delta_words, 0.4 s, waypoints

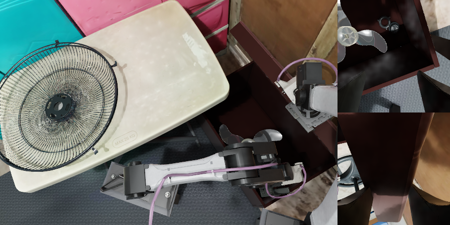R 336 814 258, 37 92 15, 80 -40 44, 48. L 211 1087 117, 50 86 6, 12 1 -99, 77. Camera 1473, -16 92 36, 99 17 0

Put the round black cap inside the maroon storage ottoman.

R right 0 close 6 L left 109 up 131 away 9 tipnear 2 ccw 1 tipleft 21 close 1
